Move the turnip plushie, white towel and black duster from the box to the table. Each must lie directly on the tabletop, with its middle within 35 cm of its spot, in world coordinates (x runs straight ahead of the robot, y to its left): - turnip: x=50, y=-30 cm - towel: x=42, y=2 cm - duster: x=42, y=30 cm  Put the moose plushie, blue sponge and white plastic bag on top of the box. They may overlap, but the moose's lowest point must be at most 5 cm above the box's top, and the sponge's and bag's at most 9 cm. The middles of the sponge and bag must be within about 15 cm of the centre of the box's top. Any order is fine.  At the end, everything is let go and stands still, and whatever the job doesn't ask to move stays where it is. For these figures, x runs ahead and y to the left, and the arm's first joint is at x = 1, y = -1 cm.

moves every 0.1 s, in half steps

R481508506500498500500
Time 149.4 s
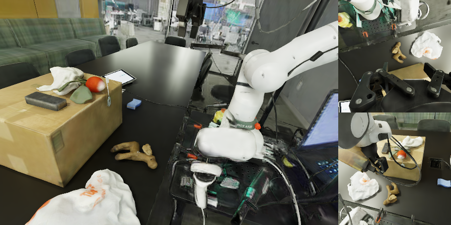C532 R518520390498600491451491414088e636469379

R462514512500494500500
R437524521502490499500
R418532527502484499500
R426528526502486499500
R419528529504482498500
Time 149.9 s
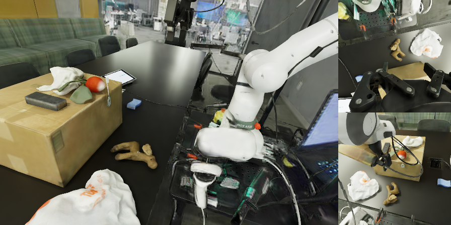C532 R508525393497600491455490411088e629464381

R413526531504480498500
R406526535504476500500
R427518528504482498500
R423520529504480498500
R418522532504476498500
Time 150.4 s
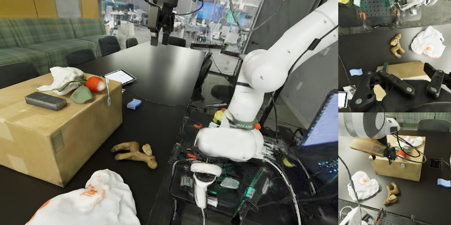C532 R496530396499600492465492407088e615457384

R407524536504472500500
R421520530503478501500
R418524532502476499500
R414526533504474500500
R405528537504470500500
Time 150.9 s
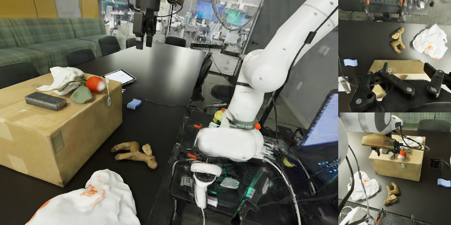C532 R484535400500600493477493403088e603453388

R420522531504476500500
R415524531503476501500
R412526532504474500500
R404528535504470500500
R417524530504474500500
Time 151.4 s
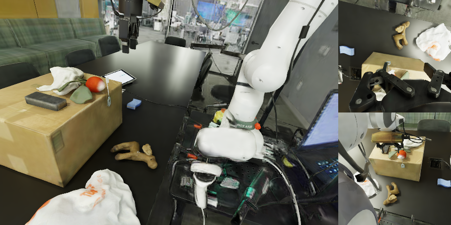C532 R469541405501600496494496400088e586451393

R415528531503474501500
R410530533503474501500
R404530535505472502500
R418524532505476502500
R415528531505478502500
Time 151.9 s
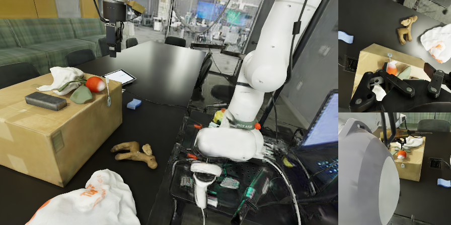C532 R457546409501600497507497400088e573453396

R412530532503476503500
R403534534503474503500
R421526530503480501500
R423528529504482500500
R427526528504484500500
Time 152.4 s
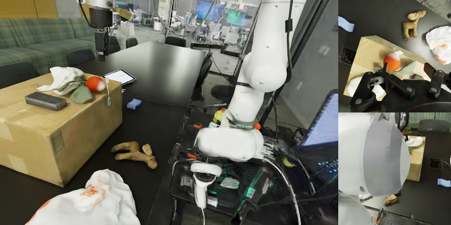C532 R443553413501600498519498402088e559457400

R431524528505484502500
R437522525503486503500
R452514521503490503500
R462514517503492503500
R470514515503492503500
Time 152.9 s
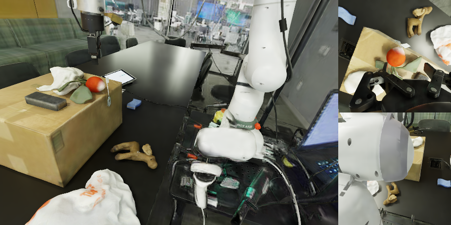C532 R436557415502600498525498403088e551461402

R474514516503492503500
R478514514503492503500
R478514514503494503500
R478514514503494503500
R478514514503494503500
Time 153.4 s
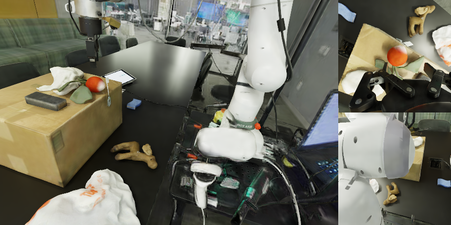C532 R434561416502600498527498404088e548462403

R482510514503494503500
R484504514503496503500
R486498513503496503500
R488496512503496503500
R488494512503496503500
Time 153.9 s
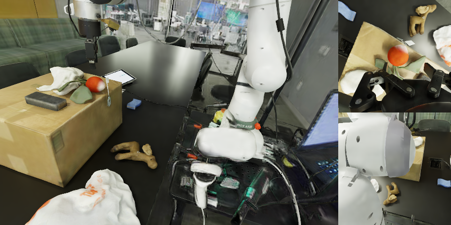C532 R433562416502600498528498404088e547463403

R490496511503496503500
R490496513
R490496513
R490496513
R490496513
R492498512
R492498512
R491498510
R492498508
R492498506
R492498506
R492498506
R493498505
R493498505
R493498505
R495500504
R495500504
R495500504
R495500504
R495498504
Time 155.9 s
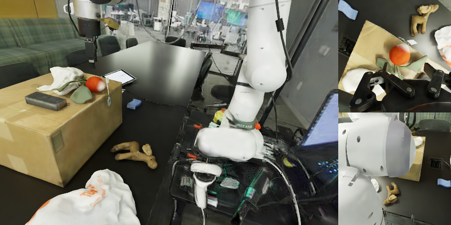C532 R432562417501600499529499404088e547463404

R497498503
hold
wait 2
R498524501
R496548502500502500500
R499576503
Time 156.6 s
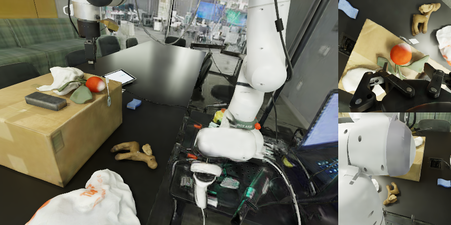C532 R431563418500600500529500404088e546464404

R503590503500504500500
R505582502
R508568499
R508554499
R510542498
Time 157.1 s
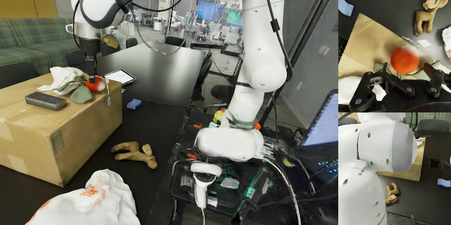C532 R430579418500600499529499404088e540467405

R510536498
R510524498
R510520498
R510518498
R510520498
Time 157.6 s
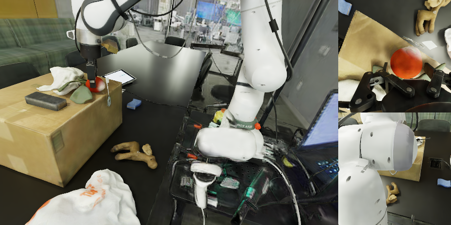C532 R430583418500600499529499404088e539469406

R512522497
R512524497502506499500
R510518498502506499500
R510512498502506499500
R510506498502506499500
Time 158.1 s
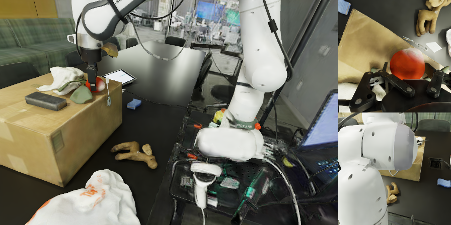C532 R430586418501600500530499405088e538470406

R510502498500506500500
R510502498500506500500
R510502498500508500500
R510502498500508500500
R510502498500506500500
R509502496500506500500
R509502496500506500500
R509502496500506500500
R509502496500506500500
R509502496500506500500
R507500497500506500500
R507500497
R505496498
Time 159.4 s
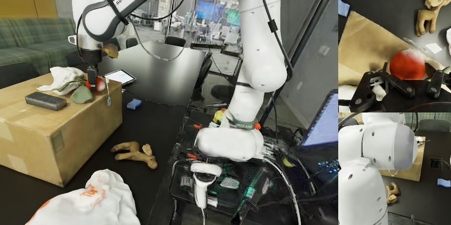C532 R431587418501600500528499404088e538470406

R505496498
R505496498
R505496498
R505494498
R504494498
R504494498
R504494498
R504494498
R504494498
R504494498
R504494498501500502460
R504494498501500502460
R505496498500500500460
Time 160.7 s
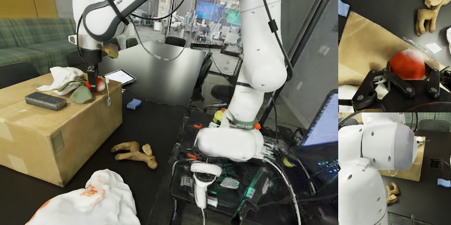C532 R431587418500600500527500404072e538469406

R506498499500500500460
R504500500500500500460
R504502500500500500460
R504502500500500500460
R504502500500500500460
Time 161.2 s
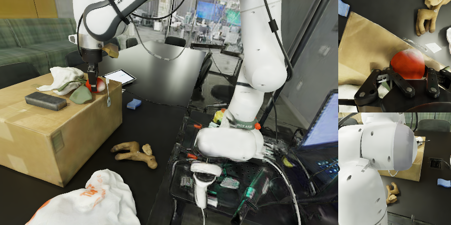C532 R431586418500600500527500404065e539469405

R504502500
R504502500
R504500500
R504500500
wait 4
R502482499
R502464499
R503434503
R509408505
R523384518500498496490
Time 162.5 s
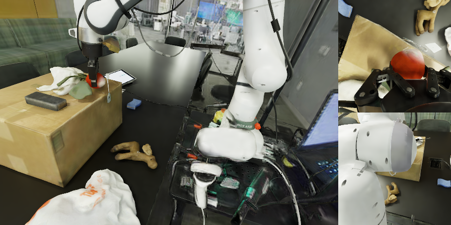C532 R432579419499600501527501404065e542466405

R535368530498494496490
R552364554498488496490
R567368569497480497490
R576408574497478497490
R581448569495478498490
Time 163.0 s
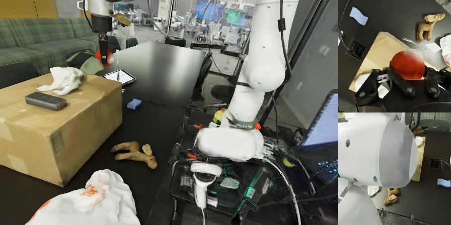C532 R441557430499600503533504406065e555459404

R582480562492478497490
R562496541492482497490
R556510539493480499490
R553518540493478499490
R556526548492476501490
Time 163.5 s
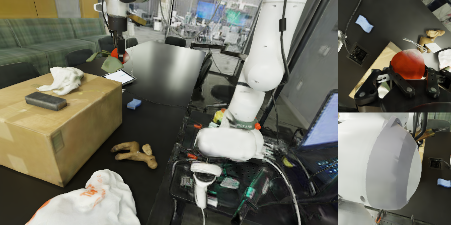C532 R454558440502600503542502409065e562456404

R542522541493480503490
R543526542493480505490
R543532542493478505490
R547538547493476505490
R537530539495480504490
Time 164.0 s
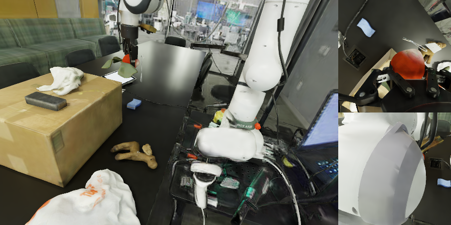C532 R464566450503600502551500414065e565455405

R536532541496478506490
R536536541496476506490
R541542548496474506490
R533534540495478504490
R534536542495478504490
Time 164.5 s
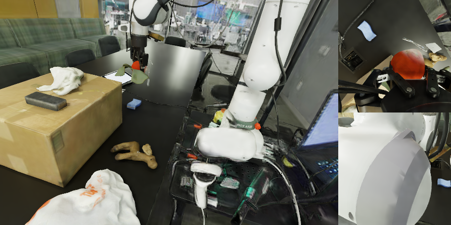C532 R473574457503600502561500421065e566455407

R533540545495476504490
R535548550496472506490
R526542543496478506490
R525548546495478504490
R524552550495476504490
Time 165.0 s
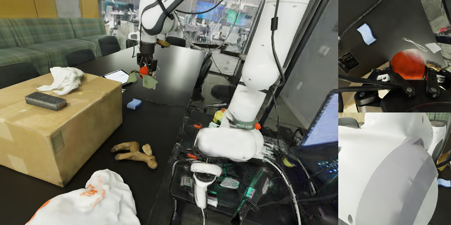C532 R482582465502600502571500429065e566456409

R527560556495474504490
R519552548495478504490
R521556552497478503490
R521558554497476503490
R528564558497474503490
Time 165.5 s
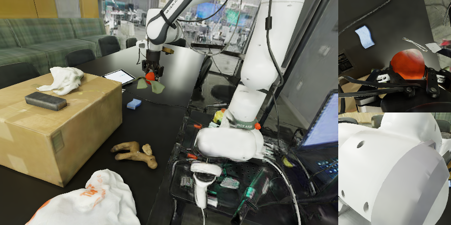C532 R489592472502600502579499439065e564457413

R520554550497480503490
R521558552497480503490
R521562554498478505490
R526568559498476505490
R521558552497480503490
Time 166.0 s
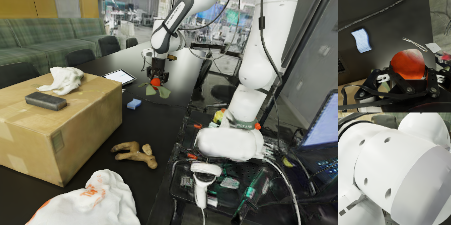C532 R497602479502600501586499449065e560460419

R521562554497480503490
R520566555497478503490
R524574559497478503490
R516564552497482503490
R514570553497482503490
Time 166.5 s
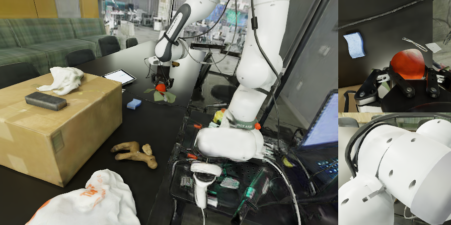C532 R505613486502600501591498458065e557464426

R511574554498480505490
R510582557498480505490
R505572550497484503490
R505578550497484503490
R503584551498484505490
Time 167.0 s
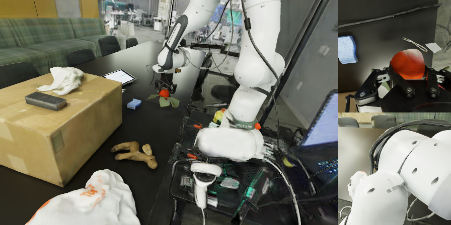C532 R511625492502600501594498467065e554470434

R504592555500482504490
R499576548500486504490
R500582546499486503490
R498582545497486503490
R497580543497486503490
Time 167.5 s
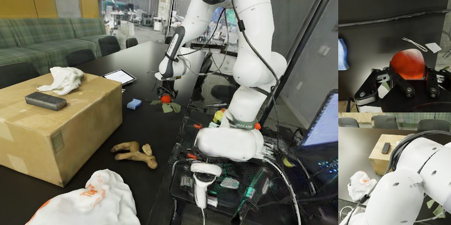C532 R515637496502600500596498473065e551478443

R496578541500490504490
R493572538500492504490
R490564533499492503490
R487554530499494503490
R485542526499494503490
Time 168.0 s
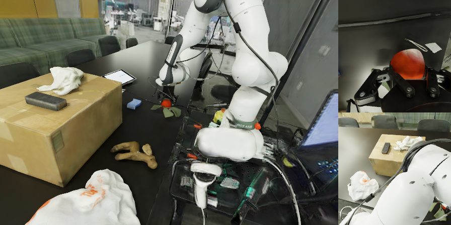C532 R517646498502600500597498475065e549485448

R484538524500494504490
R484536524500494504490
R485536522500494504490
R487536521499494503490
R487536521499494503490
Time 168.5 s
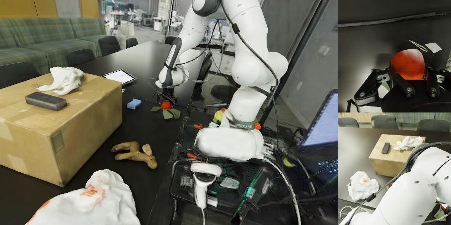C532 R517650499502600500597498475065e548488450

R487532521
R487526521
R487522521
R487518521
R487516521
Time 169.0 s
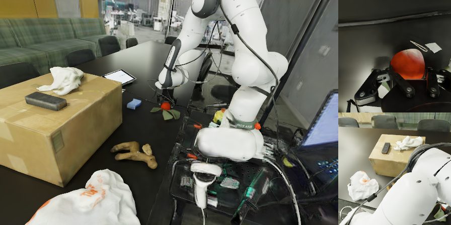C532 R517651499502600500597498476065e548490451

R488516518
R488516518
R490516517
R492514512
R492512512
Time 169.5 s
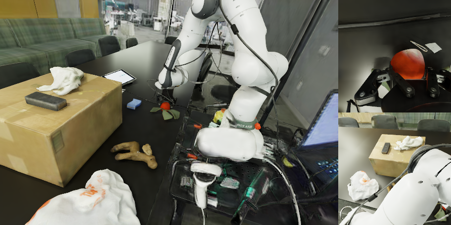C532 R516652500501600500597499476065e548491452

R491512510
R491512510
R493512510
R493510510
R493510510
R493510510
R493510510
R493510510
R495510509
R497508508
R498506505
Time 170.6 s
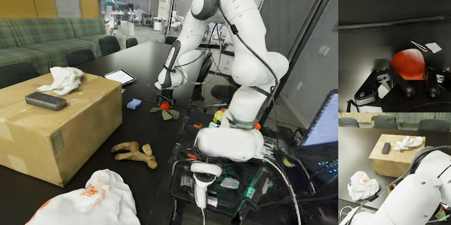C532 R515653502500600500597500478065e548492453

hold
hold
hold
hold
R499498498500500500524
R501498497500500500524
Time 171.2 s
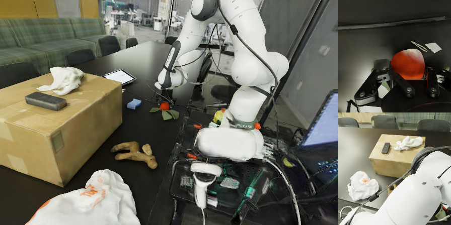C532 R515654502500600500597500478065e548493453

R501498497500500500524
R501498497500500500517
R501498497500500500508
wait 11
R502478499
R502458499
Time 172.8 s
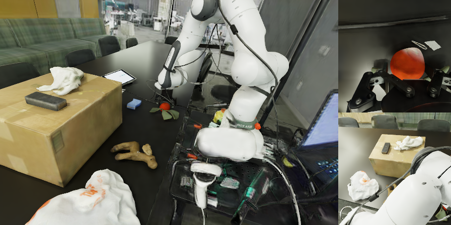C532 R515653502500600500598500478088e548492453

R495428493
R492402486
R477378468
R465364450
R449358433497500497500
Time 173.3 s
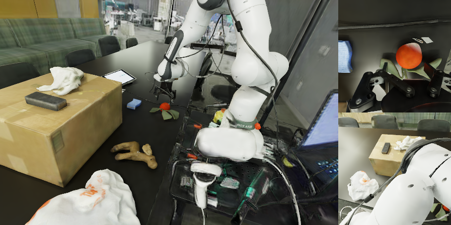C532 R511640502498600501598502479088e551483448

R439356420
R431362412497500497500
R429368409499500498500
R428374409
R428378409499500498500
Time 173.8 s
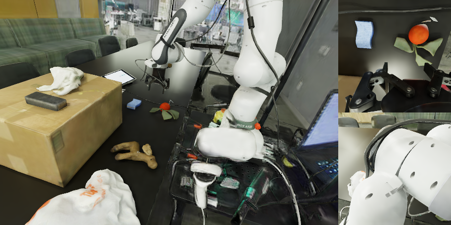C532 R495615487497600501599503483088e555467430

R426382410
R424384411499500498500
R422388412499500498500
R419392411500500500500
R414394413500500500500
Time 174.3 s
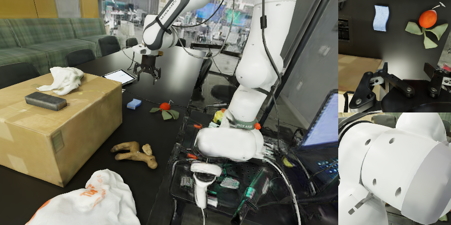C532 R481597473496600501599504487088e559460419

R409396413500500500500
R403400414500498500500
R401404413
R409418422499500498500
R419430431499500498500
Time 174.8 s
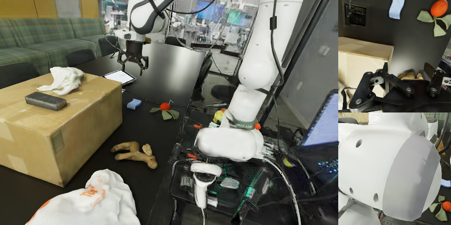C532 R462579456493600502599507492088e561457410

R425440439
R447458458
R446460456499504498500
R440460452497502499500
R429458444
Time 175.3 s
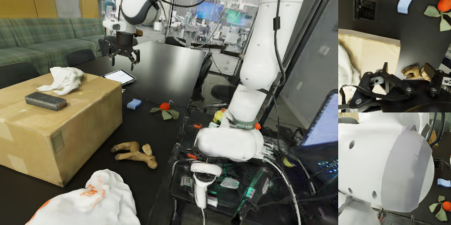C532 R453571447492600502600508495088e560457408

R440466452
R434468450498502496500
R431470447
R422468441498502496500
R433476451
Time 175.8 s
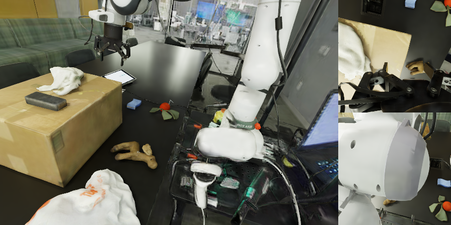C532 R443564438491600502600509497088e557458407

R430476450497502497500
R427476449
R420474441499502498500
R433480451
R430482445
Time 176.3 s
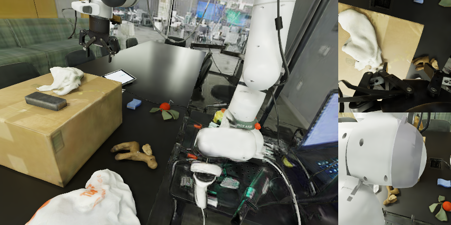C532 R433560430490599502599510499088e553460407

R428484444498504496500
R418482438
R429486448497504497500
R426492445
R423498444498502496500
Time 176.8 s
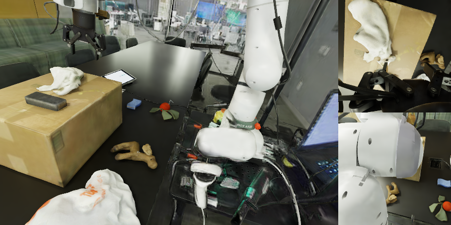C532 R423556421489599502599511500088e546464407

R415500437
R432504449
R434512450
R439518457498504496500
R442520458498504496500
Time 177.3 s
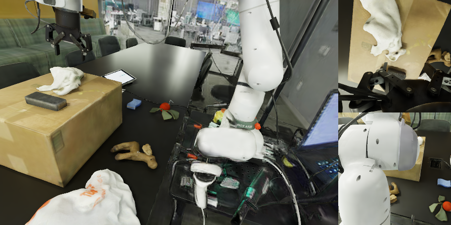C532 R412557412489599502599511502088e538470407

R446518461498506496500
R458522468498506496500
R467524475498506496500
R477526482498506496500
R480524485498506496500
